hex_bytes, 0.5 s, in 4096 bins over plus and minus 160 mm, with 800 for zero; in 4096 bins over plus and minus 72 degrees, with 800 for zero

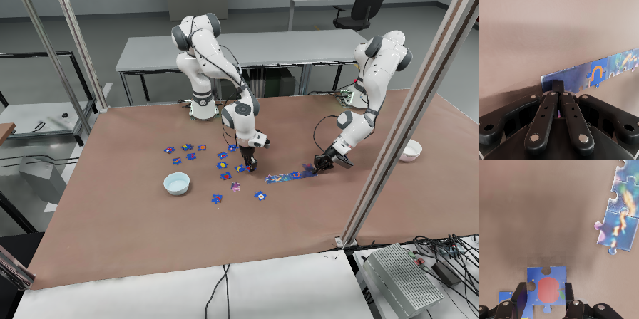R 51 948 965, 11 99 4, 46 -2 -89, 44. L 377 971 958, -56 82 -8, -82 -57 -12, 0. Camera 987, 0 68 73, 100 0 0

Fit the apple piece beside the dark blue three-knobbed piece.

8749C48557EC8108D89EE800800800800800800FFF
